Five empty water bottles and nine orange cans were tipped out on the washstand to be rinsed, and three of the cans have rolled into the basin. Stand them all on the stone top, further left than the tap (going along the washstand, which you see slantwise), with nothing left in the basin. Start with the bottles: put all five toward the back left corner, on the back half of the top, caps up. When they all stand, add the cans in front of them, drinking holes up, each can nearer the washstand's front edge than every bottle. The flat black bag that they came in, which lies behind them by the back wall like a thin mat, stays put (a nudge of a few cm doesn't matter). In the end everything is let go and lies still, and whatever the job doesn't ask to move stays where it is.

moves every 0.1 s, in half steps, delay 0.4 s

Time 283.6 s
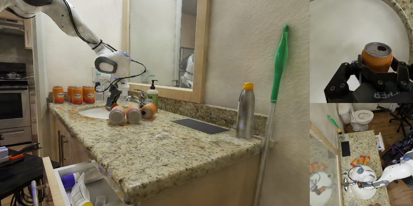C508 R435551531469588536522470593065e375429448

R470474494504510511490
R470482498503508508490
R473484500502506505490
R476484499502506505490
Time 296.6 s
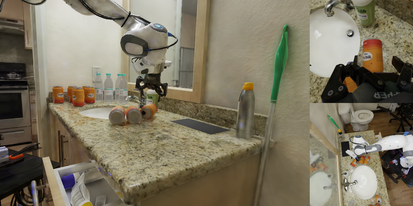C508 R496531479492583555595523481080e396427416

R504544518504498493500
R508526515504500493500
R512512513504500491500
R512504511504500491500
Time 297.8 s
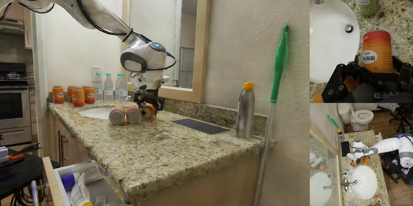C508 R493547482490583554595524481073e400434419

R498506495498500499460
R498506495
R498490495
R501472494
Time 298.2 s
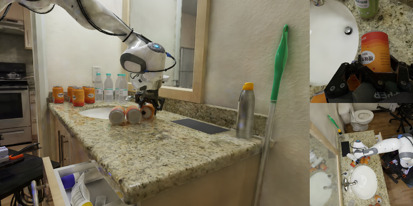C508 R494547483491583556596523481065e400434419

R493438487496496500490
R484404483491490500490
R457378474483480498490
R429366464476472499490
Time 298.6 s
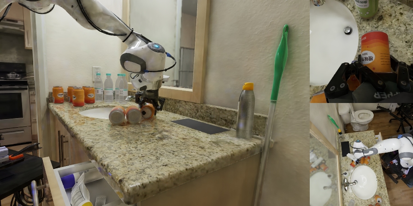C508 R494547483492583556596522481065e400434419

R408368456469468500490
R391376450464466500490
R385382444463466502490
R384386442463468502490
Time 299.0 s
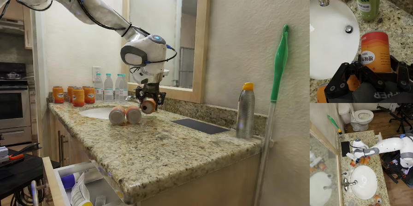C508 R494539481491585552597518487065e396430419

R391394441464472500490
R398402440467474499490
R421430451475484501490
R446454461483494503490
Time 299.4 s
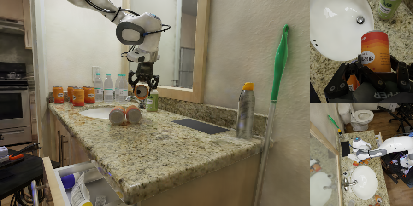C508 R484523477485592536599515504065e387419418

R464476469489500504490
R474488471492502503490
R479490476492502503490
R479488478492502503490
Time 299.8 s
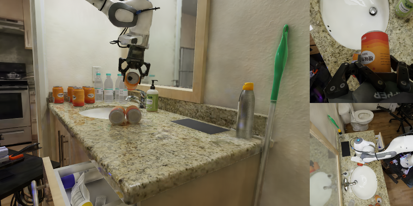C508 R473511472483596522598514516065e378412417

R481484484493502501490
R487484491
R491488496
R495496502
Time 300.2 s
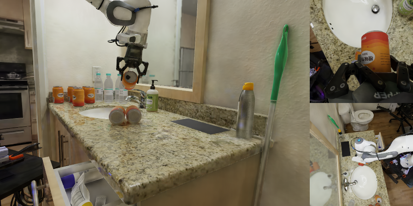C508 R471510470482596520598515516065e376411416

R498502504
R501506503
R504506502
R505504503
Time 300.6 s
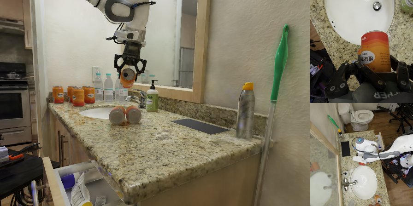C508 R470508468482597518598515515065e374410415

R506502501
R508502502
R508502502
R508502502
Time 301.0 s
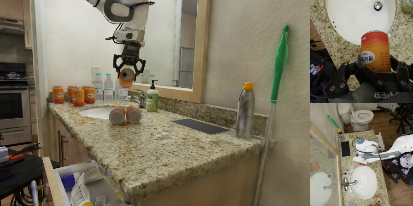C508 R468508469482597518598516515065e373409415

R508502502
R506502501e505504503
R505504503497498496490e504502502
R505506503494496495490e501502503
R502508505488492492490e497500505
R498510508484488487490e492498507
R496510512479482483490e489496508
R495510515477478479490e483494507
R492508521475474474490e478492509
R491504527474470471490e471488508
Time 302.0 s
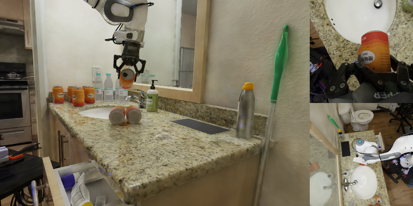C508 R469509468484598513598514517065e373409415

R489496535474466467490e467486508
R485486544474462462490e460482504
R482476554476458459490e454480502
R476468566478452455490e451478500
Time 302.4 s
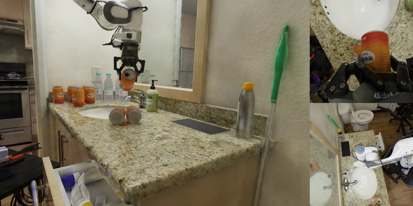C508 R470510471494600499596506528065e372409417

R469462579479448453490e448478496
R460458594481442453490e448478496
R448454608484438452490e446478495
R435452620487434451490e445478494
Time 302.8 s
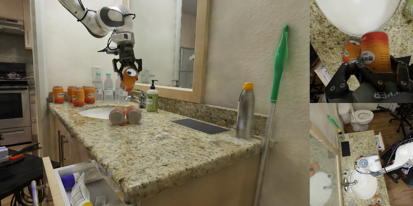C508 R471509480515598486588493547065e370409419

R417450629488430452490e444478492
R398450637490426453490e445478490
R376452639491422455490e443480489
R357456636494420459490e444480487
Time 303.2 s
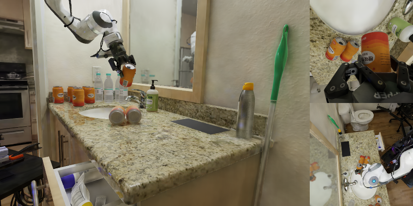C508 R467503497544589486566478572065e364407421

R338464631495420462490e443480485
R321470620494420463490e444482483
R307478607493420465490e445482481
R298486591494420468490e445484479
